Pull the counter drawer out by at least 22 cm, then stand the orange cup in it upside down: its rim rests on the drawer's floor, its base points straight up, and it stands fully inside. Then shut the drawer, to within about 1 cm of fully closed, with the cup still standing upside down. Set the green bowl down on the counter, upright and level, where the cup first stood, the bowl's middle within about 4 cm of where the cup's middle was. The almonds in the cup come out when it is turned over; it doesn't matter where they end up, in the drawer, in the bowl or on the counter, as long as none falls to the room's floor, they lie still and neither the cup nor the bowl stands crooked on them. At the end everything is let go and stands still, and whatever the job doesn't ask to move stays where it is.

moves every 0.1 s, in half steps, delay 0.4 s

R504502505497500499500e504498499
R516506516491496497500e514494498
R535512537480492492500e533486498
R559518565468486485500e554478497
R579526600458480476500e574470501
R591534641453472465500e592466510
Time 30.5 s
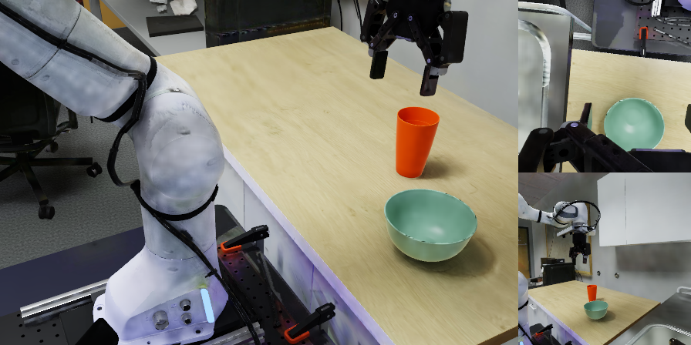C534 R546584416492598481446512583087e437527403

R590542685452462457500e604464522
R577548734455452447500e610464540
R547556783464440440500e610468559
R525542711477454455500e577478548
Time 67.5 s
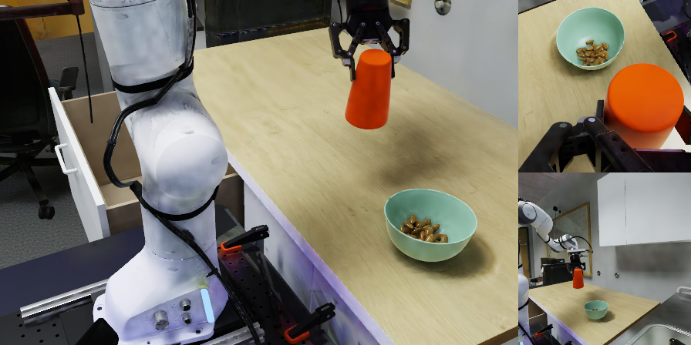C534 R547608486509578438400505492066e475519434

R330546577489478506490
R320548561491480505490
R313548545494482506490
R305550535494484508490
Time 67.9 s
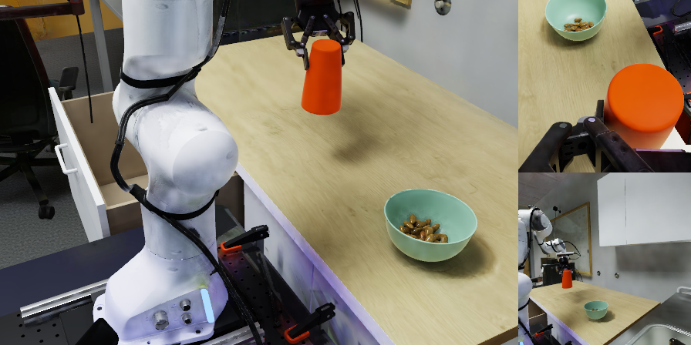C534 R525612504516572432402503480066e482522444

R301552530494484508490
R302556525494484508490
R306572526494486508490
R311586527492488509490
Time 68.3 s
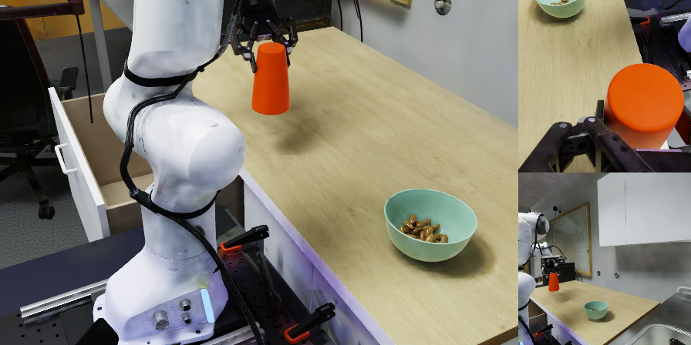C534 R499618513525570433405504469066e481524451

R328616527493492511490
R344640530493494511490
R376670532495496510490
R403690532494498508490
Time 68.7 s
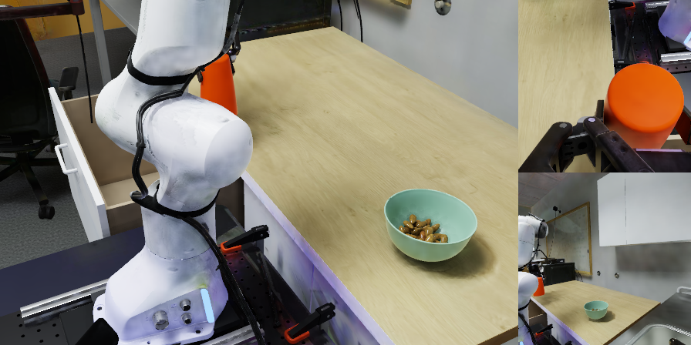C534 R472626517533569435409506459066e480529460

R427704528494500508490
R439708524494502508490
R448710521496504508490
R451708518496502508490
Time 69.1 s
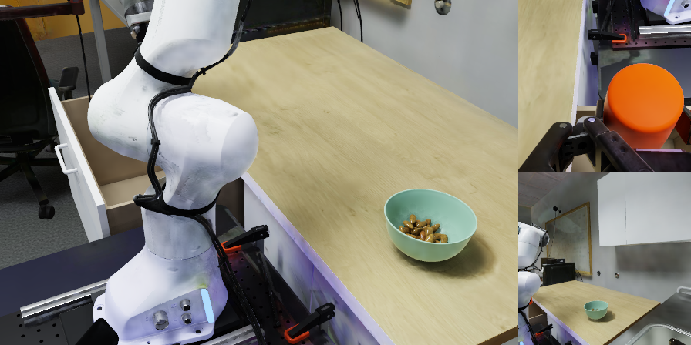C534 R453646520535568436411504455066e479540475

R458706514496502508490
R461706511498502507490
R466702507498502507490
R470700506498502507490
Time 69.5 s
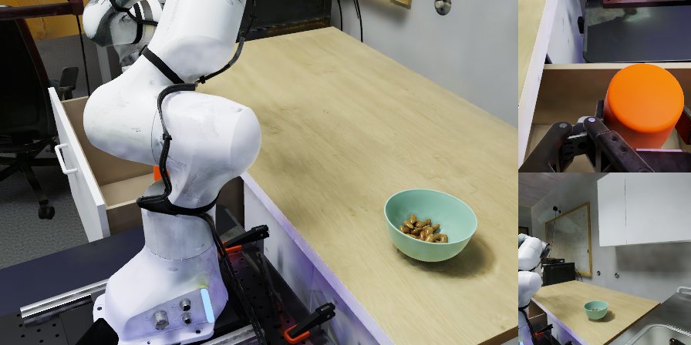C534 R448676523535568435410503456066e478558489

R474682504498502507490
R474668504498502507490
R474642504500502506490
R474624504500500506490
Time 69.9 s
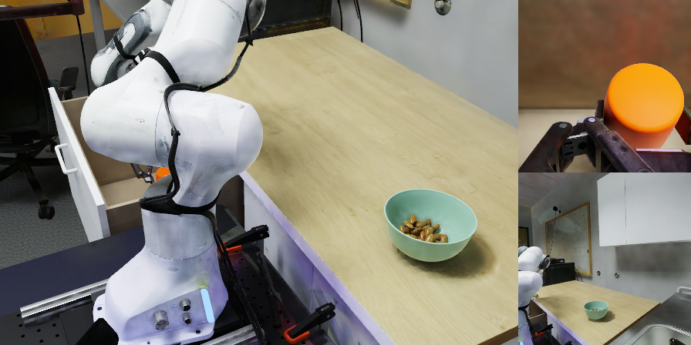C534 R446705524534567435410503456066e475577498

R474598504500500506490
R474580504499500509490
R475564502499498509490
R477554501499498509490
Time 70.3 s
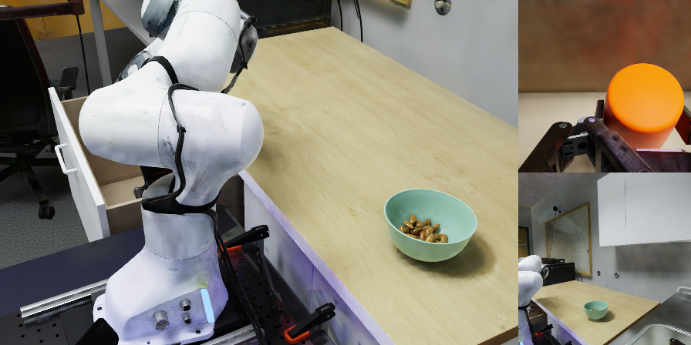C534 R446727524534567434410503457066e472594501

R481540500499496509490
R480528498499496509490
R482520496499496509490
R482514496497496509490
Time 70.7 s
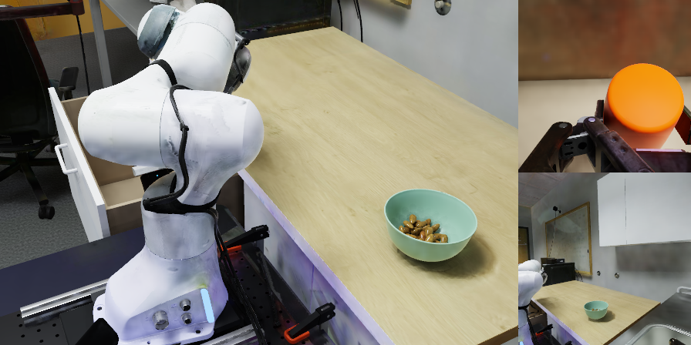C534 R445736525534567434409504458066e469602501

R481512494497496509521
R483512493497496509521
R482512491499498509521
R485510492498500507515
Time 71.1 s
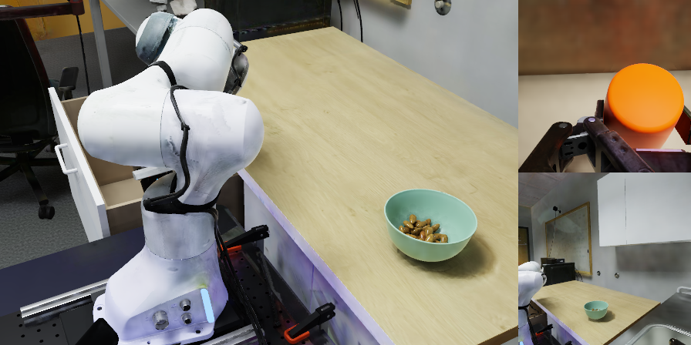C534 R445738525534567434409504458066e468605501

R490506495499502504506
R494500496
R495498497
R497496499
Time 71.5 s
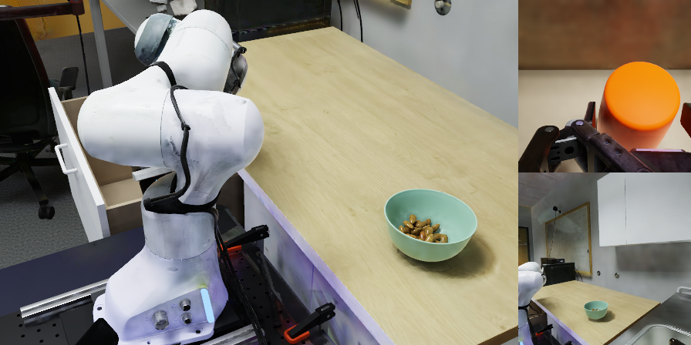C534 R444739525534568435410502455087e468606501

R499496498
hold
hold
hold
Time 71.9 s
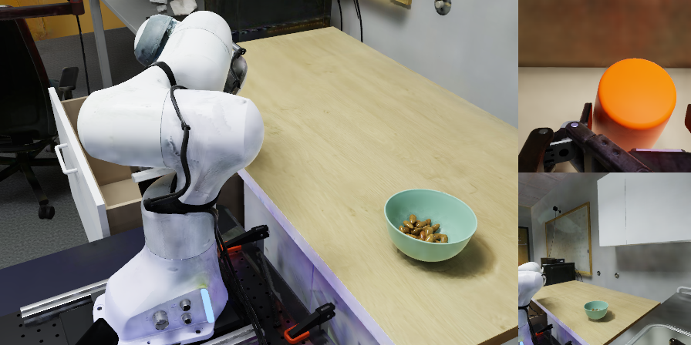C534 R443740524533568434410501456087e468606501

hold
hold
hold
hold
hold
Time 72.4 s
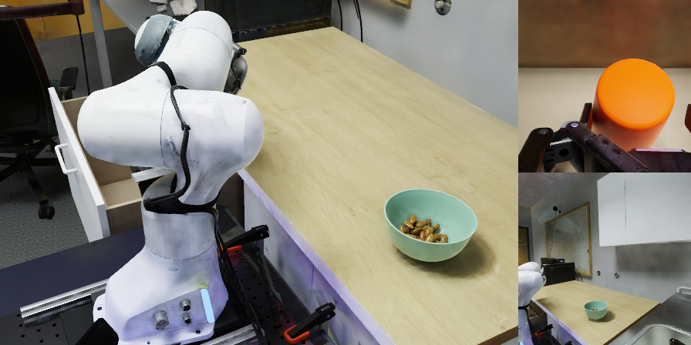C534 R443740524532568434410500457087e468606501

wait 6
R500480500
R499462503
R496422508
R496386508503500501500
R501352504507500502492
R507330496511500503492
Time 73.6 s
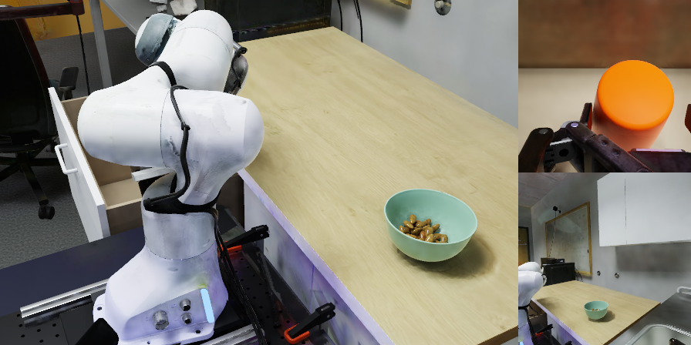C534 R443738525532568434410500456087e469603501

R514314485518500503484
R517306475523500505491
R508306468534500506482
R498304461540498506490
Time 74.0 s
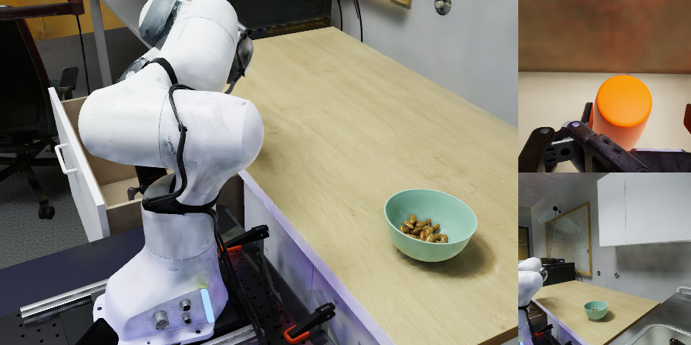C534 R440722528529571436410498456079e473590500

R474310454552496504480
R454316450562494503489
R429330445571492500480
R417342445577490498489
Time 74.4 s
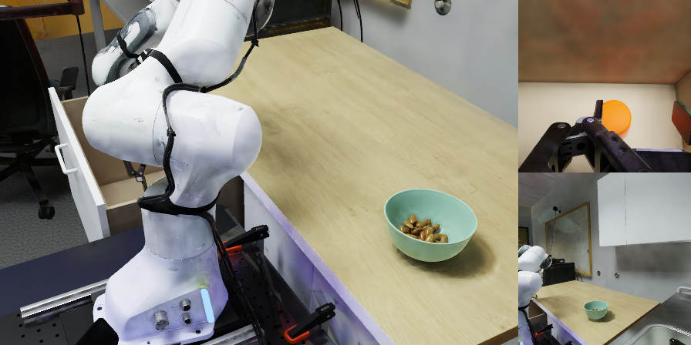C534 R439694526524580445410497456059e481563491

R398370441584488493481
R389390444589488488491
R381428451589486483487
R384452469586486480495
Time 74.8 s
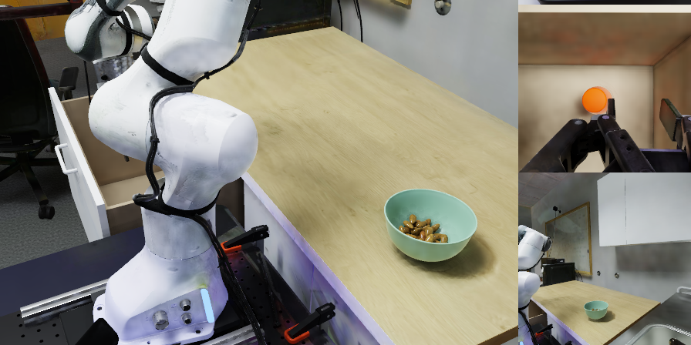C534 R425670519519594472411504455038e478537469

R406466491568488484500
R391498494554488493500
R404508509536490501500
R380538500534490501500
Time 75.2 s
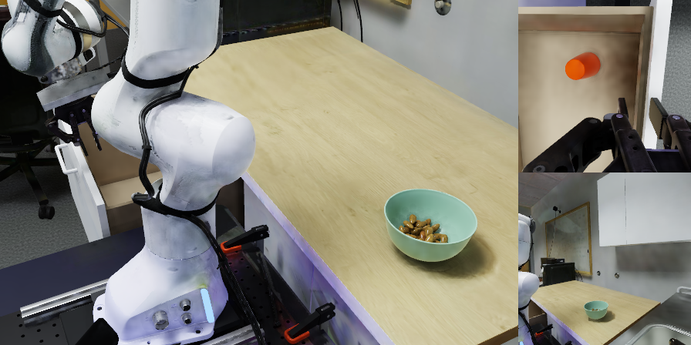C534 R408661506525596509415526455023e464522446

R382580507528494497500
R385616515527494491500
R405644525517498488500
R426660537513502487500
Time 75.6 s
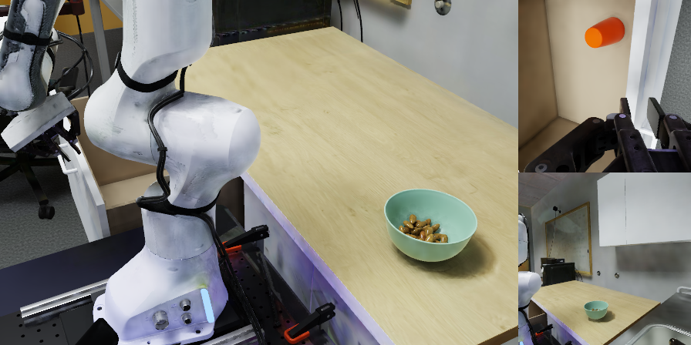C534 R399662502530588536421544458023e456524446

R452646552510504486500
R468624563511504484500
R485584568511504484500
R492552572512504485500
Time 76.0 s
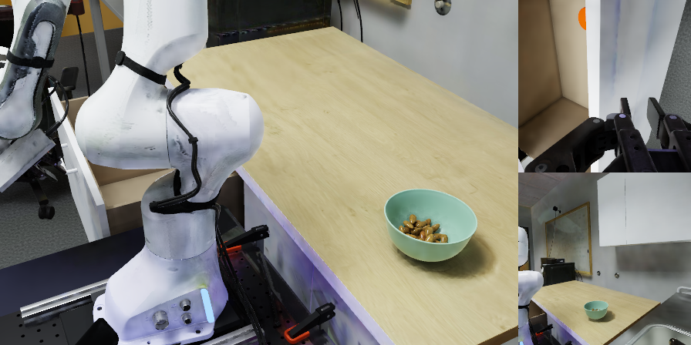C534 R391678501535581548426555460023e449536465

R495524567511502490500
R495510561510500492500
R499504555508498493500
R503502554508498493500
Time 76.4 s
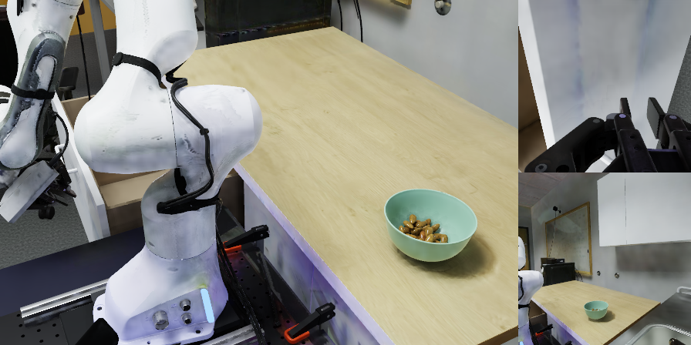C534 R394694507544576548432563463023e441549477

R538502572509498489500
R571504586510500486500
R607504602510500484500
R634502612509500482500
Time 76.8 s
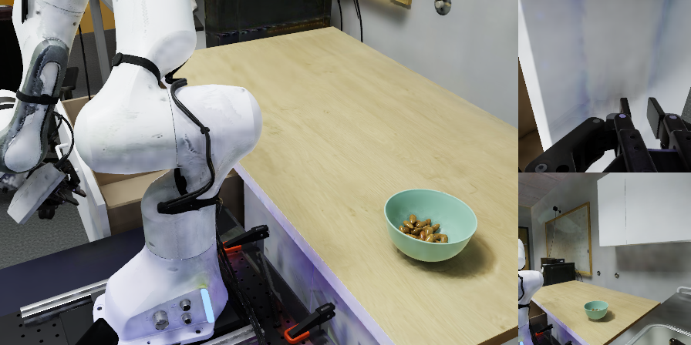C534 R397695510547574549433565465023e440552479

R650498615509500482500
R655496613509500482500
R651494608508500485500
R644492604508500485500
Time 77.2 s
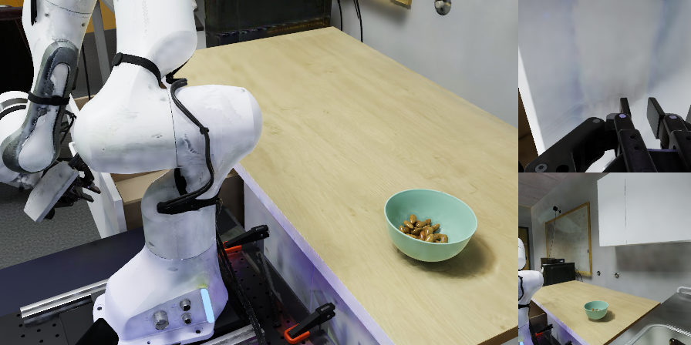C534 R409697518551570550436570468023e443552481

R636492600506498487500
R631492598506498487500
R621494593506496487500
R614494589506496487500
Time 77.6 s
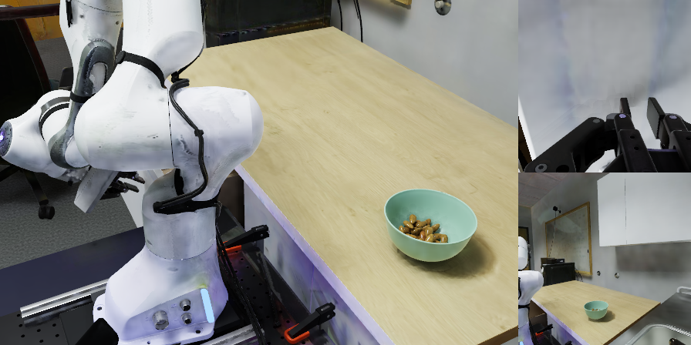C534 R434698531559564549441576471023e451552483

R591494577505496490500
R569494568504496494500
R548494562505494496500
R533492561504492499500
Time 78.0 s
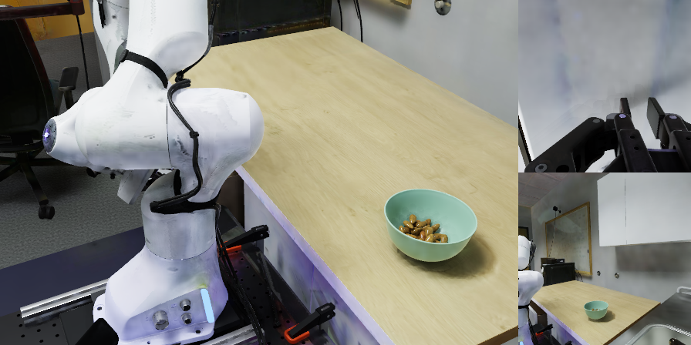C534 R454698541563559550446580474023e458551485

R523492558504492499500
R519492557504494499500
R511492553504494499500
R504492549504494499500
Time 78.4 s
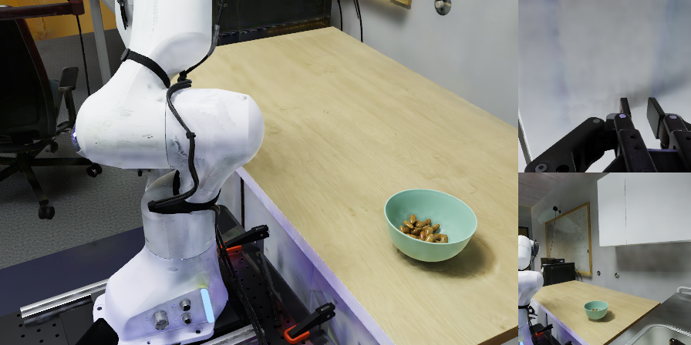C534 R466698545565558549448581474023e462551486

R499492547504494499500
R495492544504492499500
R494492544504492499500
R496492539504494499500
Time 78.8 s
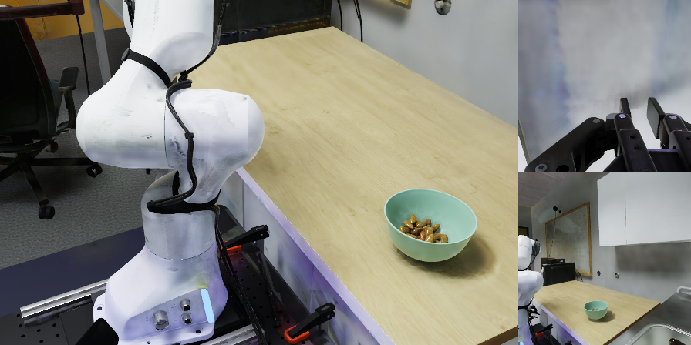C534 R469698547565558549447581474023e464551486

R498494532
R502496525
R505496522
R506498517
